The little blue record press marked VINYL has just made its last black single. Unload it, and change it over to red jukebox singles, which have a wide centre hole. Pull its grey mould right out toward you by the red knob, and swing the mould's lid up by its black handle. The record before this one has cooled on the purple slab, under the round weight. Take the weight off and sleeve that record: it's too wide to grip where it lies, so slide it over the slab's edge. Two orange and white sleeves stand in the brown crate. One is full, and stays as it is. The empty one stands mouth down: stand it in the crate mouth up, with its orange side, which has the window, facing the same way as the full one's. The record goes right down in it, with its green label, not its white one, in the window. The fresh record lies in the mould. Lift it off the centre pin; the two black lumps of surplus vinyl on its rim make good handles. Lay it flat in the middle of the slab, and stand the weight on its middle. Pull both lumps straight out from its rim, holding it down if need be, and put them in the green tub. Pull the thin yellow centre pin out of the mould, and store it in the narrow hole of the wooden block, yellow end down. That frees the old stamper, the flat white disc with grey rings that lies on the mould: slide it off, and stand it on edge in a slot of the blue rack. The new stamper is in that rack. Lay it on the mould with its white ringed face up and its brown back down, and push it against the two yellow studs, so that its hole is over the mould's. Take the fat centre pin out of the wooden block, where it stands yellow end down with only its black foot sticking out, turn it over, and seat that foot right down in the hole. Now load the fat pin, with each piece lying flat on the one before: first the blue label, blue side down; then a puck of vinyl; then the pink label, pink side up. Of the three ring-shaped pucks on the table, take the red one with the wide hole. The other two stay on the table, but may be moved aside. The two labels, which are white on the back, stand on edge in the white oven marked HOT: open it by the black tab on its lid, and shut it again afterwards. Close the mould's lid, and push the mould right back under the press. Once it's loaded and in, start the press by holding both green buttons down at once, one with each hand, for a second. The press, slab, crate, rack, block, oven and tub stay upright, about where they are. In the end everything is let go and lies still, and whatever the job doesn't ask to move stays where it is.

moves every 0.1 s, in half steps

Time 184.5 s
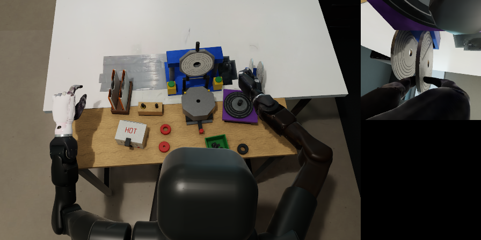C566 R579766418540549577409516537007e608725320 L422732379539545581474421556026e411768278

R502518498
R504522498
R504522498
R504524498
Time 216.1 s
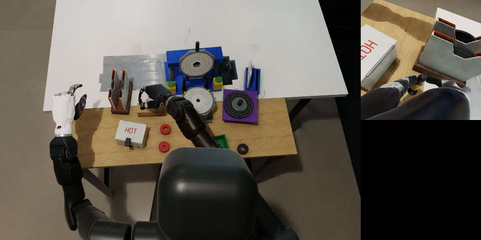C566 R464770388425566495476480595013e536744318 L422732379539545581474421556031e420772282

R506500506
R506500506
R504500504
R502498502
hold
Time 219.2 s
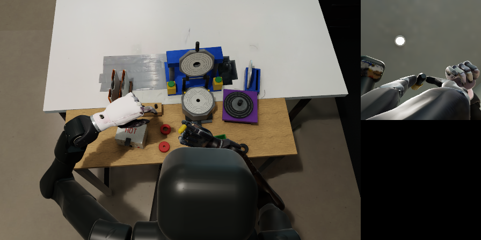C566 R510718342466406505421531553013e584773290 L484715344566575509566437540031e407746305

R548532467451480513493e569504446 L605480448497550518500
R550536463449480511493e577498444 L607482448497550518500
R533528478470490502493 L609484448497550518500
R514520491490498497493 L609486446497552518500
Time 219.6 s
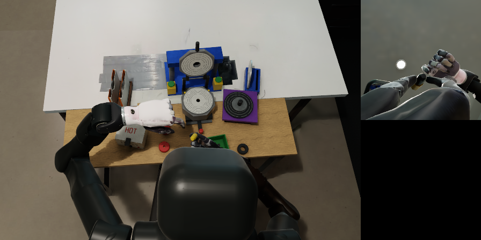C566 R517723337470408525414537534013e594773282 L504713334554583486584448516031e419738322

R504508502 L568488468499532510500
R502504502e514492505 L529492488500512504500e521480521
Re512492507 L504498500e496490502
hold
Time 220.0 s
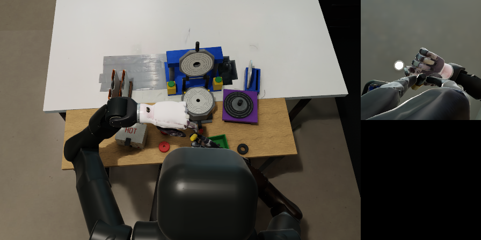C566 R517724337469409526414539534013e596772282 L510712331550585481587451508031e426734328

hold
hold
hold
hold
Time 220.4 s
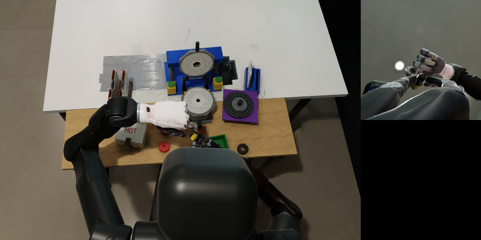C566 R518724338469409526414538534013e596772282 L510712331550584480587451508031e426734328

hold
hold
L506514496506498500500
L512530493514494499500
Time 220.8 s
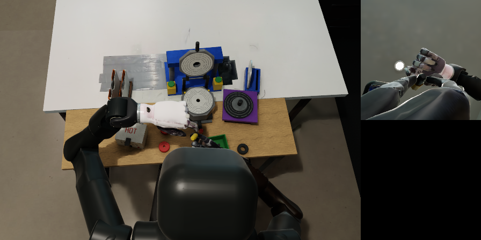C566 R518724338469409526414538534013e596772282 L511713331550585484586450508031e426735327

L515536489510496499500
L517536487
L514520493e502510496
L506508496e498500498
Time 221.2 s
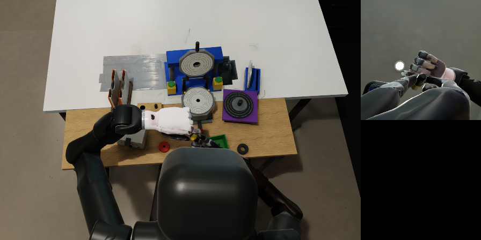C566 R518724338469409526414538534013e596772282 L514717330551585487586450507031e426738326

L500504500
hold
hold
hold
L500500500500500500467
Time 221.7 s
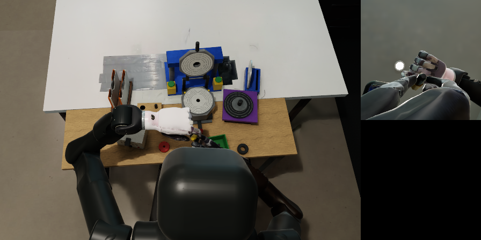C566 R518724338469409526414538534013e596772282 L514718330550585487586450507023e426738326

L500500500500500500467
L500502500500500500489
L500502500500500500489
L500500500500500500489
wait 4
R500500500500502500527
R500500500500500500527
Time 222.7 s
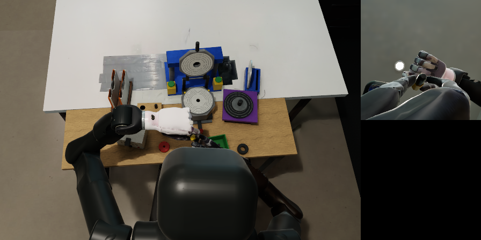C566 R518724338469409526414538534014e596772282 L514718330550585487586450507015e426738326

R498500500500500500515
R498502500500500500505
hold
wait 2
R504514496
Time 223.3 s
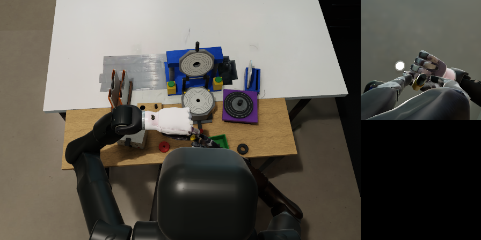C566 R518723338470408526414538534027e596772282 L514718330550585487586450507015e426738326

R510528491
R512540491e528490493
R512544491e534484498
R514544493
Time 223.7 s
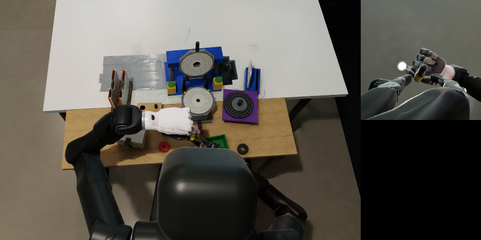C566 R520730335471408526413537533027e600771280 L514718330550585487586450507015e426738326

R514540493
R515532473515510483500 L524510507508478498490
R518530453528516468500e565468482 L549520513514458493490
R527526450532520464500e579456482 L559530509511456487490
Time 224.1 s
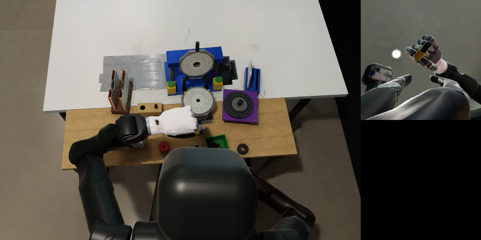C566 R522735329461409516421542546027e606768277 L519720334554584505582447523015e430742325

R530528456534520458500 L559536515509456485490
R532530470534522460500 L556546533501458482490
R533534476532524460500 L555554545493460480490
R537534488530526460500 L541564564481462479490e591604437
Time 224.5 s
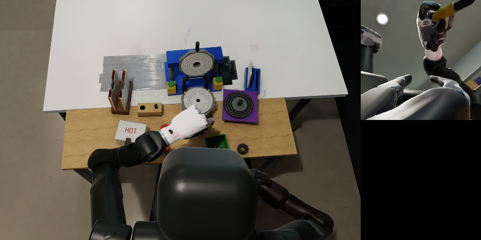C566 R526741322438421501443546568027e617762272 L530728345558577527563437545015e442755321

R540534494530524462500 L532566574473466477490e594598429
R542534504528526460500 L517568585463470478490
R545534510528528460500 L505564590457474480490
R551530513528528462500 L489556591453478482490e555520481
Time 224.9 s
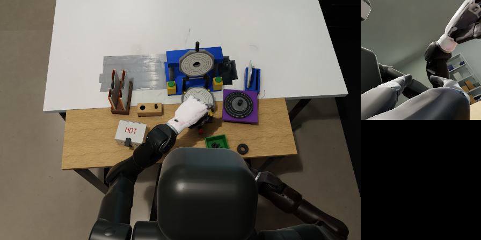C566 R532747322419441499469541586027e625756266 L532740363563575520543444571015e454767312

R555530519528528462500 L483548587449484485490e558508495
R558526527528528460500 L478542575445490487490
R562522533526528461500 L472534572445494491490
R566516537526528461500 L468518568448496495490
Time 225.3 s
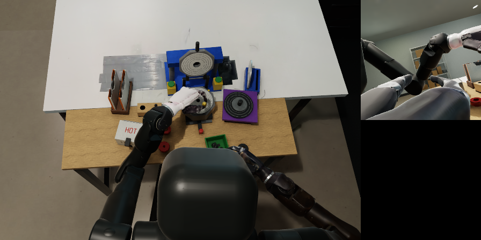C566 R542753328407464506496527596028e630750262 L527750378568573494535475590015e461765315

R568514540528530460500e521474475 L461512564448498499490e505444556
R572510544528530462500e517478475 L475510551472498500490e510462536
R574510544526530463500 L496510538
R579506548524530461500 L507516522
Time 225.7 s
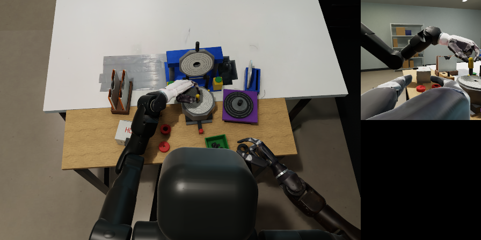C566 R555754337403487520520504598028e634745259 L523754387568571483533491594015e462759321

R581500552524530461500 L509518516
R585492554526530461500 L506504508
R585486554526530461500 L504496502
R587480553526532461500 L504492502
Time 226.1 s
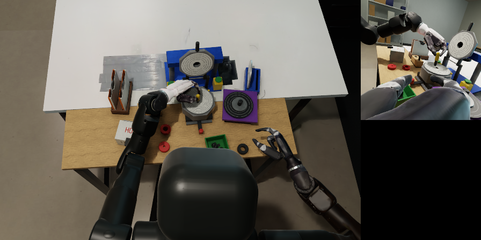C566 R571754348409507540538479590028e637740258 L523756388568571482533492594015e462759321

R587474553528530460500 L504492502
R587466553528530460500 L504494500
R587462555526530461500 L502496500
R585454554526530461500
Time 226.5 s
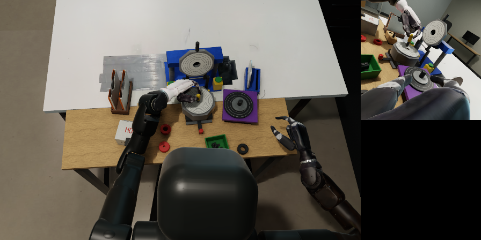C566 R588749359423522560545452575028e639736259 L523756388568571482533491594015e462759321

R585446554528530460500e505486518
R581440552528528460500
R579438552528530460500
R575432550528530458500
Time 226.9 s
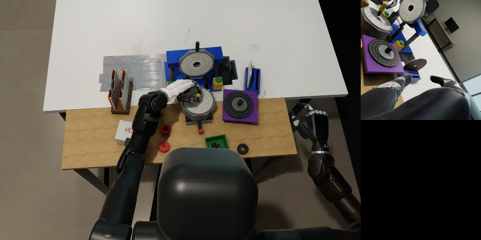C566 R603741369442528577542430557028e640734262 L523755388568571482533491594015e462759321

R571426548528528460500
R542448530517516477500
R513476513506506494500
R500494504
